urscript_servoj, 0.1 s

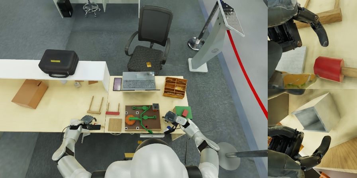R joints -41 -35 56 -63 66 -2 -21, 405 -264 21, 19 -3 -98, 54 84 8, 72, tips 23 93 133, 19 172 136, 2 107 74, -20 110 78, -39 109 74. L joints -42 44 -51 -54 -30 -15 -24, 389 401 40, -24 -14 -96, -96 16 22, 48, tips 55 -105 119, 62 -159 129, 28 -105 68, 7 -114 72, -12 -119 68. Camera 79 48 1291, 46 -1 -89, -4 -100 -1
servoj([-0.7173, -0.6156, 0.9699, -1.1009, 1.1495, -0.0398, -0.3715]) # right
rq_move(54) # right
set_thumb([0.023, 0.093, 0.133]) # right
set_index([0.019, 0.172, 0.136]) # right
set_middle([0.002, 0.107, 0.074]) # right
set_ring([-0.020, 0.110, 0.078]) # right
set_little([-0.039, 0.109, 0.074]) # right
servoj([-0.7358, 0.7634, -0.8955, -0.9455, -0.5235, -0.2654, -0.4167]) # left
rq_move(127) # left
set_thumb([0.055, -0.105, 0.119]) # left
set_index([0.062, -0.159, 0.129]) # left
set_middle([0.028, -0.105, 0.068]) # left
set_ring([0.007, -0.114, 0.072]) # left
set_little([-0.012, -0.119, 0.068]) # left

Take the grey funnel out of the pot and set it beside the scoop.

servoj([-0.7150, -0.6158, 0.9706, -1.1081, 1.1494, -0.0350, -0.3654]) # right
rq_move(40) # right
rq_move(118) # left
